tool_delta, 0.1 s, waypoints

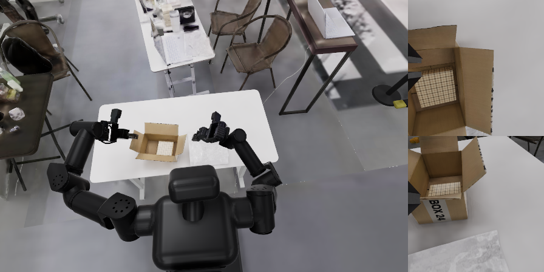R -75 1085 560, -67 72 17, 70 70 -17, 0. L -417 1083 572, 45 85 28, 89 -39 -23, 11. Camera 1286, -2 88 47, 100 2 0

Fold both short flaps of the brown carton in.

R494504529 L503458486496506503489
